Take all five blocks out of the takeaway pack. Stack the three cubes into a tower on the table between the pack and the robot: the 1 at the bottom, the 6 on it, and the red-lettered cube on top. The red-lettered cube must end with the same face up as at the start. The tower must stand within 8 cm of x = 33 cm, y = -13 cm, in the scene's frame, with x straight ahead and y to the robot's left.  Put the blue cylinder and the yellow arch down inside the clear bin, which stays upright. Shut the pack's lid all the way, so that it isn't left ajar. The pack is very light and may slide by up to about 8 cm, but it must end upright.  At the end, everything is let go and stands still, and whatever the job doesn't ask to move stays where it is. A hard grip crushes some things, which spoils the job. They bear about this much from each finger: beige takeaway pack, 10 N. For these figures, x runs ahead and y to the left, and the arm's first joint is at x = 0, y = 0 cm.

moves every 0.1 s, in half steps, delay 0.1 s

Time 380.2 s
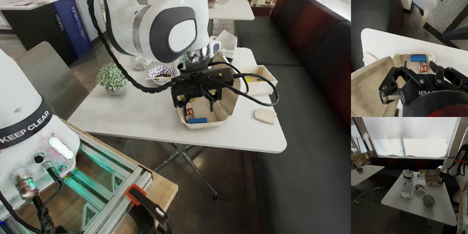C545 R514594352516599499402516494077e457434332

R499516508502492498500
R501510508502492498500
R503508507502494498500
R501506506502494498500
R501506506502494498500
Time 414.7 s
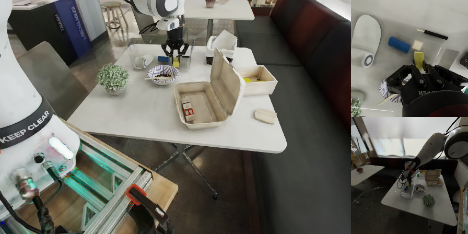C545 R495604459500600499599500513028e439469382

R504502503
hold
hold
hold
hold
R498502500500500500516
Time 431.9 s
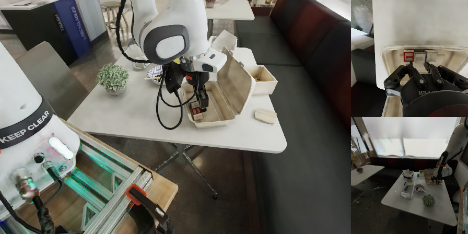C545 R519604371519598502484501599044e461444349

R497502504
R497502504
R497502504
R498502502
hold
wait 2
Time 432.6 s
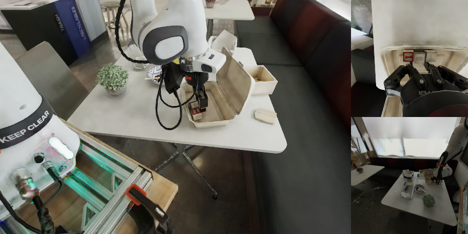C545 R519604371519598503484500599044e462445349

hold
hold
R500500502500500500460
R500500502500500500460
R500500500500500500460
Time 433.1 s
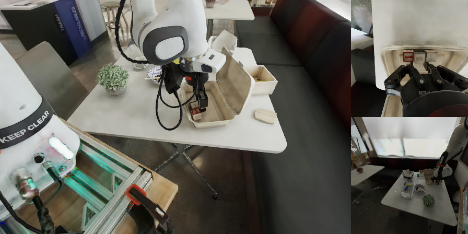C545 R519604371519598503484500599036e462445348

R500500500500500500469
R500500500500500500471
R500500500500502500471
R500500500500502500471
hold
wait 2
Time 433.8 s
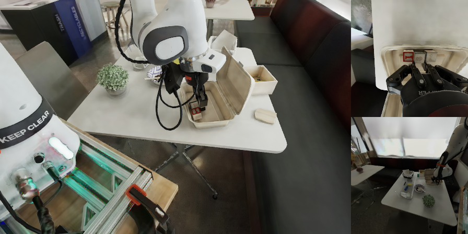C545 R519604371519598503484500599029e462445348

hold
R502492500
R504486501
R516486502499500508490
R526486504498500514490
R532486505497500518490
R536488506498498516490
R534488505498498516490
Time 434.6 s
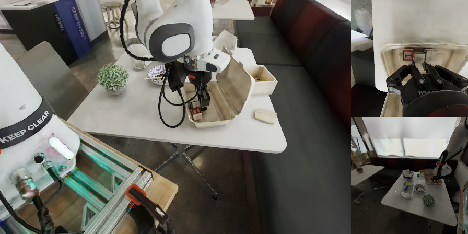C545 R521604371515599502485500599029e462444347

R528492504498496514490
R523494506498496514490
R521500505498494510490
R519506505499494508490
R515508506499494506490
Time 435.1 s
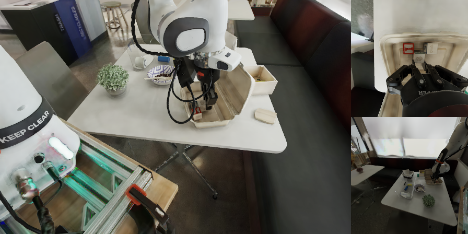C545 R525603372509600501487500599029e464444346

R511508506499494504490
R509504507499494504490
R507502507499494504490
R507500507499494504490
R507500507499494504490
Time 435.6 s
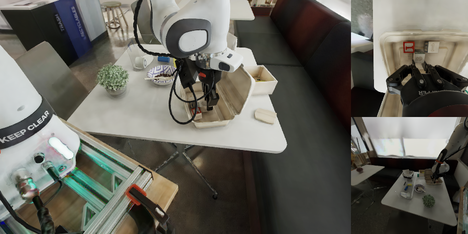C545 R526604372508600501486500599029e465445346

R507500505
R506500503
hold
hold
hold
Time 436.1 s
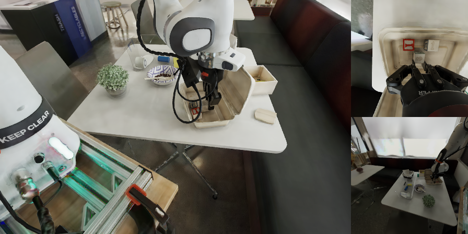C545 R527604372507600501484500599029e465446346

hold
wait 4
R498500500500502500521
R498500500500502500521
R498500500500502500521
R498500500500502500514
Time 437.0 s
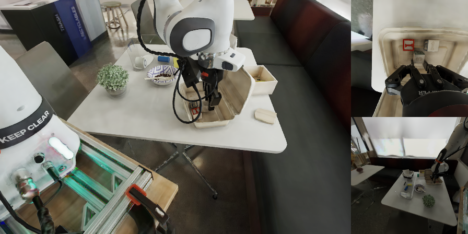C545 R527604372507600501484500599041e465446346

R498500500500502500505
hold
hold
hold
hold
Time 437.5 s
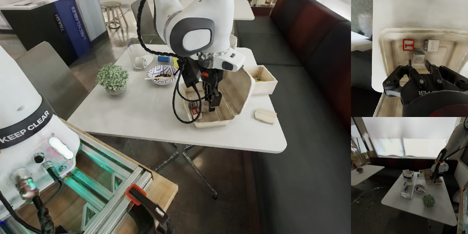C545 R527604372507600501484500599050e465445346

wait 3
R494476499
R488454498
R482444499
R476440498
R461448504498500498500
R446460508497500493500
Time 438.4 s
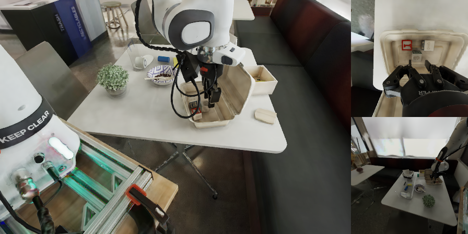C545 R525600373507600501485500599050e462443345

R440472511497500493500
R442478511497500491500
R454482509498500490500
R467482503498500490500
R476482500499500492500
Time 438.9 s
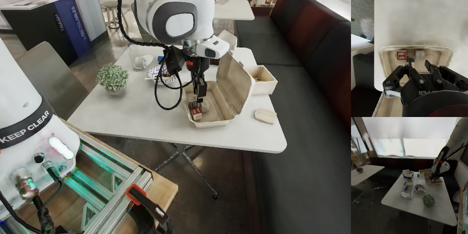C545 R515597377508600499486502599050e455439348

R482482499499498492500
R486482500501498492500
R486482500501498492500
R486482502501498492500
R490482500501498494500
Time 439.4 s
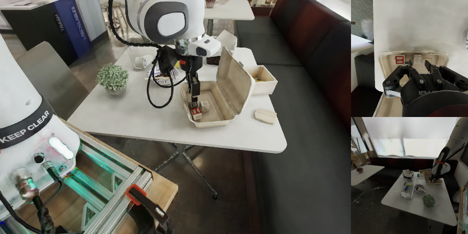C545 R511597378510599498487503599050e451439350

R494482499501498494500
R498484498501498494500
R501484496501498494500
R503484496501498494500
R503484496501498494500
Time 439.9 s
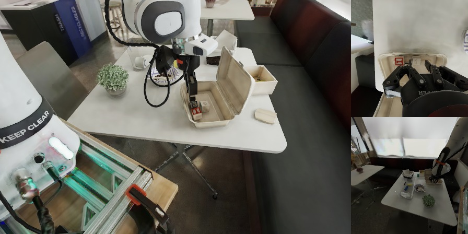C545 R510597378511599497487504599050e450438351

R500486498
R498490498
R498494500
hold
hold
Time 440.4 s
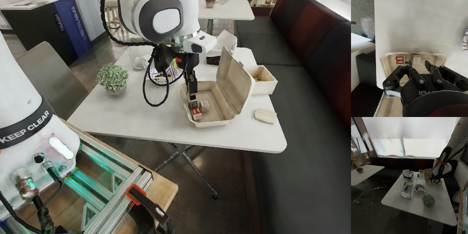C545 R510595378513599498487504599050e448437350

hold
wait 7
R506514501502488498500
R508522503503480494500
R508526501503480496500
R505530497503484496500
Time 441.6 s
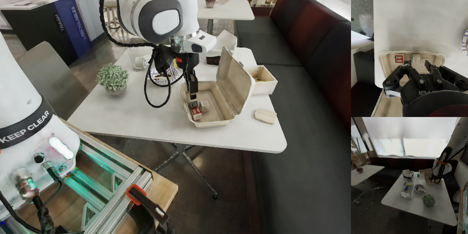C545 R510595379515599500483503598050e449437350

R505530497503490496500
R505530497503492496500
R504530499503494496500
R502530498505494497500
R502526498505494497500
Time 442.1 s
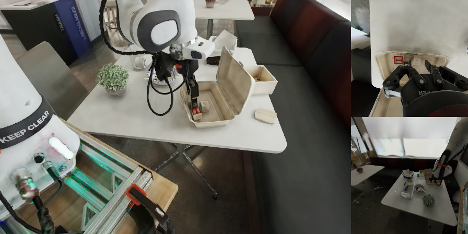C545 R511599379518598502480502598050e453440351

R503520496502494498500
R503514496
R502510498
R502508500
R502508500
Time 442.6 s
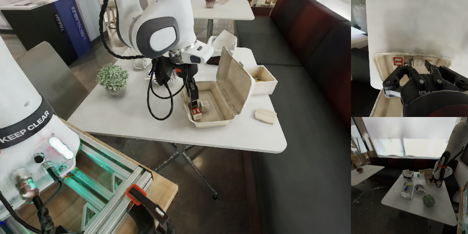C545 R511601378519598503479501598050e455442352

R502508498
R502506498
R502504500
hold
R501500504
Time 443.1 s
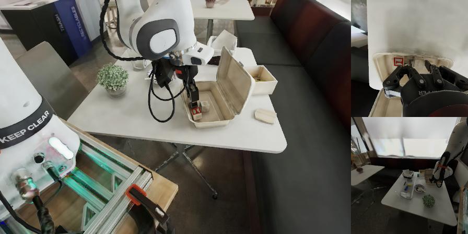C545 R511602378519598504477501597050e456443351

R503500505
hold
hold
hold
hold
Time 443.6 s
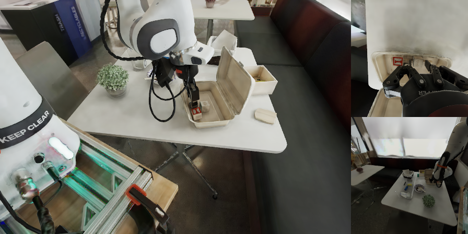C545 R512602379519598504477501597050e456443351

hold
R498500498500502500460
R498500498500502500460
R498500500500502500460
R498500500500500500463
R498500500500500500470
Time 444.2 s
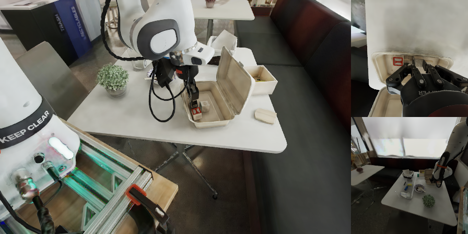C545 R512602378519598504477501597030e456443351

R498500500500500500470
R498500500500500500470
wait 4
R498460500
R498422500
R489404494
R476396488
R442414471496500514490
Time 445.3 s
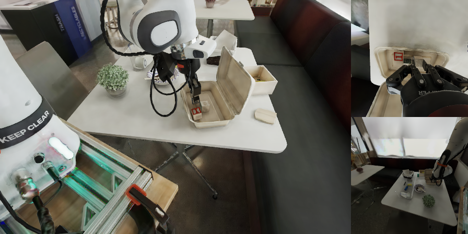C545 R513596379521598504477501597030e452439350

R416438453494502525490
R402458442491502531490
R398470438491502533490
R402476438491500531490
R410488443494498527490
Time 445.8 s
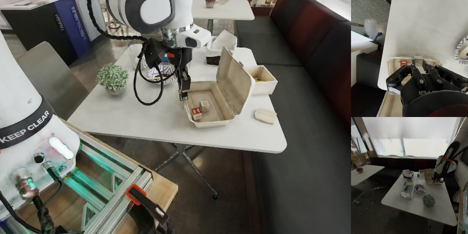C545 R500589372507600498478503598030e443431341

R417498449494498525490
R437516460500500516490
R456532473503500509490
R474542484506500501490
R492546487
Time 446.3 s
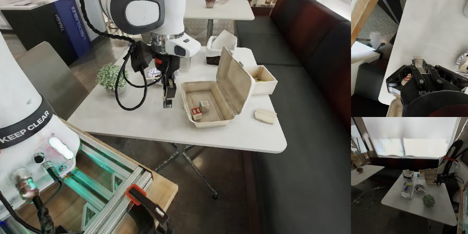C545 R488592366495600496478503597030e442429339

R500546488503498496490
R504534490
R507528495503498496490
R508524499
R510522502
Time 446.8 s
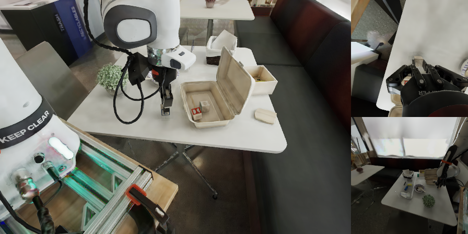C545 R486599364497600498477501597030e448433343

R510520500503500496490
R512520502
R512520502503500494490
R512520502
R510514502
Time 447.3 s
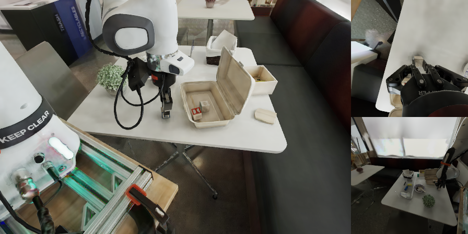C545 R486602364499600499478501597030e452435344

R510510502
R510504504
R510502504
R510502504
R510502502
R510502502
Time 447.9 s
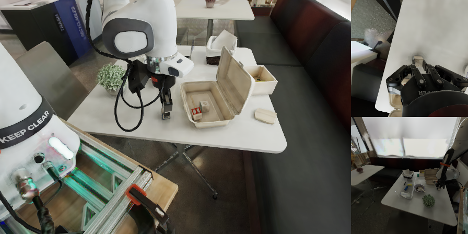C545 R486604364500600499478501597030e453437344

R506502501
hold
hold
hold
hold
R498502500500500500535
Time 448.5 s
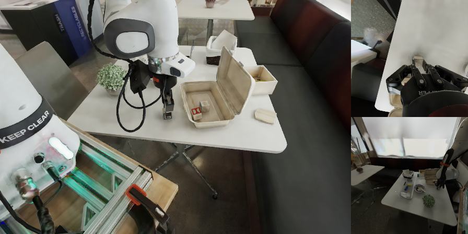C545 R488604365500600500477500597030e454437344

R498502500500500500535
R498502500500500500535
R500500500500500500526
R502496500502500500517
R502494500502500500508
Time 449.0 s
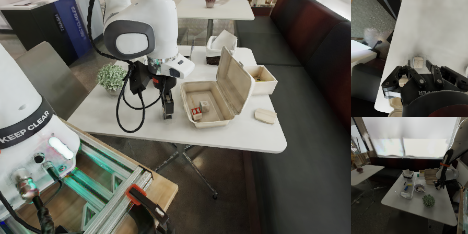C545 R487604365500600499477500597061e455437345

R502494498
R502496498
R500496500
R498496502
R498496502
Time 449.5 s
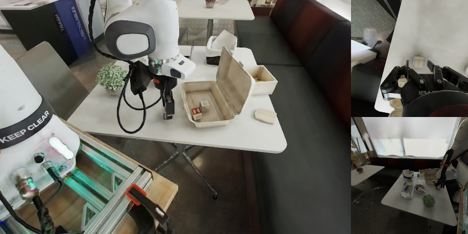C545 R488604364500600500477500597065e455437344

R500496500
R500496500
R495456495
R491418493
R489404490
R483400493
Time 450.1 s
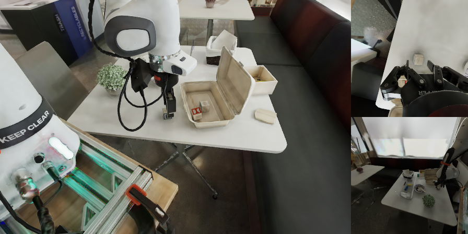C545 R489600364501600500477500597065e452435342

R490422498
R502446498499506506500
R530470503497508506486
R555488509495510505486
R576498516495510505488
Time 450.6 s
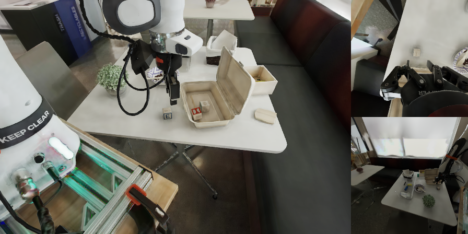C545 R493588365501600501477499597057e442427335

R588504522495510507500
R596512519493508507500
R597518515491508507500
R574522507491504505500
R564528506491504505500
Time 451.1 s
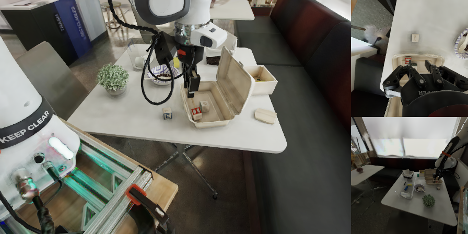C545 R508586369500600502482498598050e446430337

R554530504491502505500
R550530504493502507500
R544526503493502505500
R536530502493502505500
R526530502495500505500
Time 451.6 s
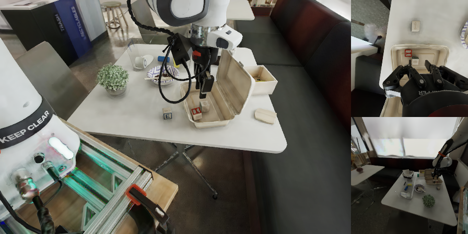C545 R517588371499600501484499599050e451434341

R518532503495500505500
R514532502495500505500
R510528504497500506500
R510526504
R508528503
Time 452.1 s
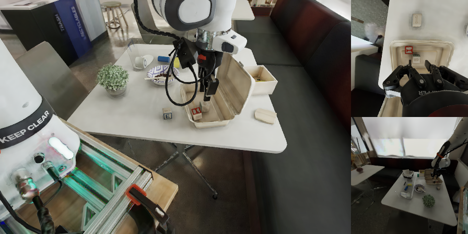C545 R521591371499600499484501599050e454437343

R508526503
R504522503
R503518505
R501514504
R501512504
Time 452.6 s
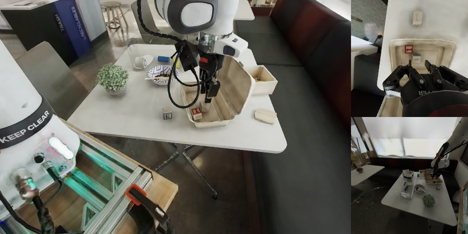C545 R522593371498600499484501599050e456438344

R500512502
R500512502
R498512500
R500510500
R500506500
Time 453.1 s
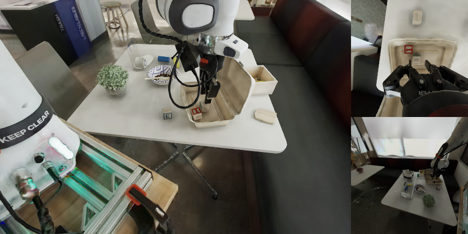C545 R522594371497600499484501599050e457439345

hold
hold
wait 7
R500508500
R500520502500502498500
R500520500
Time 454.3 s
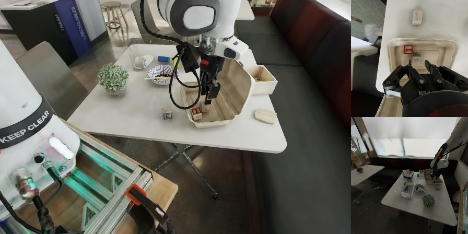C545 R522595372496600499485501599050e457440346

R502528500
R504530499501500494500
R508530499501500492500
R508528499501500492500
R509528497501500492500
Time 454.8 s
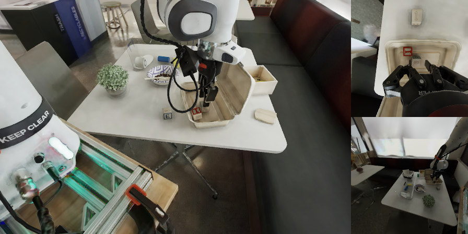C545 R521598372496600499485500599050e459441347

R507528497501500492500
R507526497501500492500
R507520497501498494500
R507516497
R507510497
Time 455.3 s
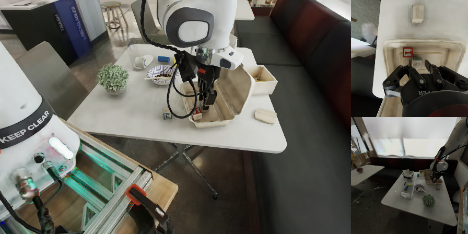C545 R521602372497600500485500599050e461443347

R508508499
R508506499
R508506499
R504508499
R502506498
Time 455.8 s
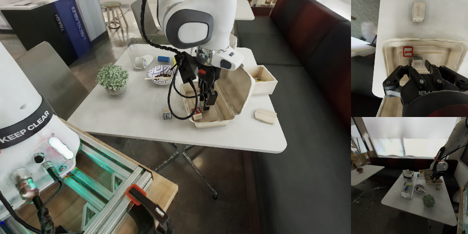C545 R521602372499600500485499599050e461444347

R500504498
hold
hold
hold
hold
R498498500500502500460
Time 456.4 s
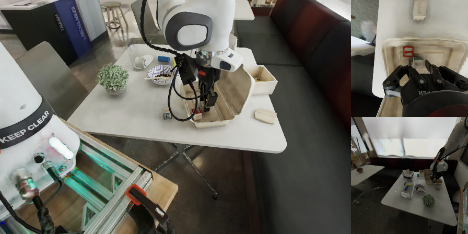C545 R522603371500600500484500599050e462444348

R498498500500502500460
R498498500500500500460
R498498500500500500463
R498498500500500500470
R498498500500500500471
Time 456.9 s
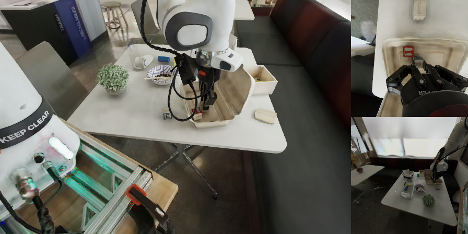C545 R522603371500600500485500599030e461444348

R498498500500500500471
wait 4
R498458500
R498420500
R488402498
R475396494
R441420487497500506490
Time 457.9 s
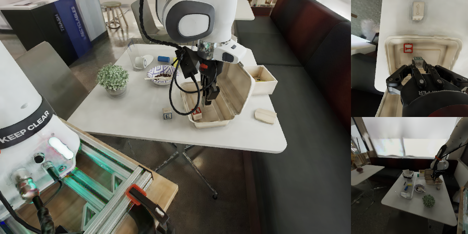C545 R523596372501600501484499599030e458440346

R416444479495498507490
R397468474495496507490
R389482471493496507490
R391486471495496505490
R397488472495496503490
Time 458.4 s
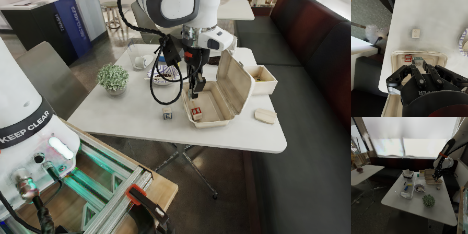C545 R508588370498600500481500598030e448432339

R405488475
R417486477498496500490
R434486482
R450494486
R461502488
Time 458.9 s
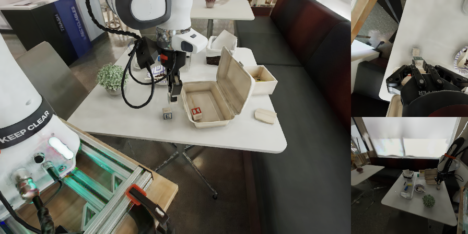C545 R492588366496600498477501597030e442428335

R473506492
R482512497
R491514505
R497518506501502496490
R501522504
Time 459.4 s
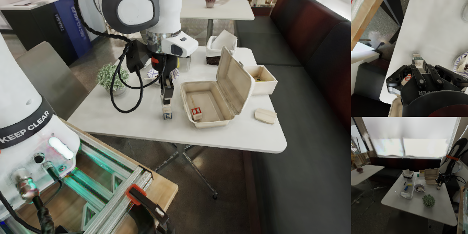C545 R487590364497600498477501597030e440427335

R504526499
R507530497500500498490
R509528497
R509522497
R510516498
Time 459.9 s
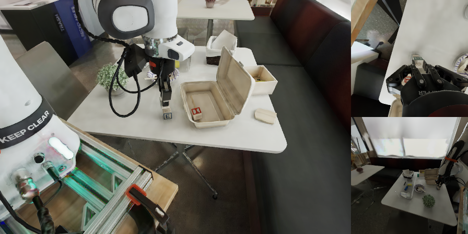C545 R486592365498600499478501597030e442428337

R510510502
R510508502
R510508504
R510508504
R510508504
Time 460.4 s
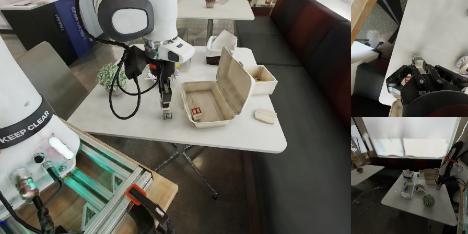C545 R486593364498600499477501597030e443429338

R508506503
R506504503
hold
hold
hold
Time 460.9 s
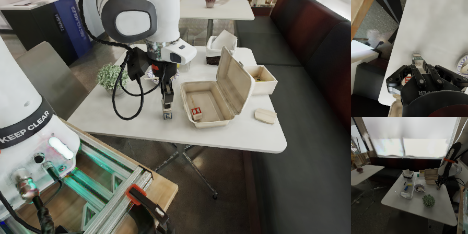C545 R487594364498600499477501597030e444430339

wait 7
R500502502502492500490
R501508504502484498490
R503510505502482498490
R504516501500488498490
R502522498500494498490
